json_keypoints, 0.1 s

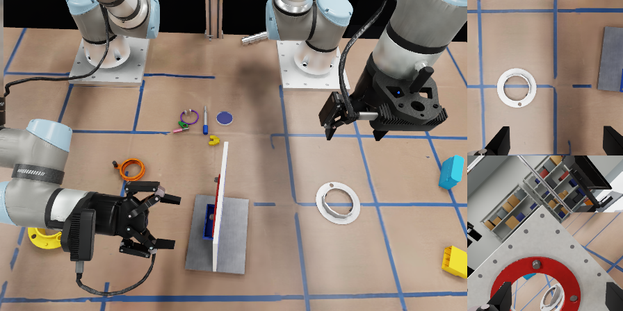R 680 -56 245, 10 99 -10, 71 -14 -69, 88. L 549 264 354, 7 0 -100, 0 -100 0, 88. Camera 850 11 814, -49 6 -87, 2 100 6
{"right": {"points": [668.5, -174.6, 257.0, 642.0, -48.2, 282.2, 718.3, -63.2, 207.8]}, "left": {"points": [540.7, 263.8, 473.8, 548.9, 210.1, 354.1, 548.8, 317.7, 354.2]}}

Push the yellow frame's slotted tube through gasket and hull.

{"right": {"points": [665.4, -194.8, 246.8, 648.1, -66.0, 266.7, 706.8, -89.6, 179.6]}}
